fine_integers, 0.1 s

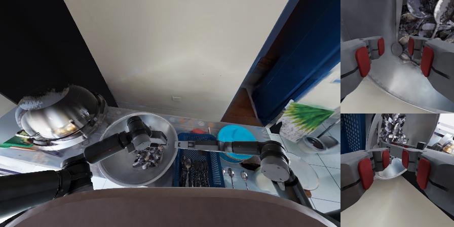R 363 -48 254, 31 72 -62, -19 68 71, 33. L 423 63 106, 18 -21 -96, 19 97 -17, 59. Base. Head 0 50. Camera 78 0 892, 63 0 -77, 0 -100 0
36302,-4757,25356,-692,25343,11238,3343,42331,6296,10574,2596,29214,-2842,5888,0,0,0,4,8781

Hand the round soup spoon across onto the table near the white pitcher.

36301,-4760,25351,-676,25368,11226,3194,42336,6277,10594,2595,29215,-2841,5616,-1,1,-5,0,8780
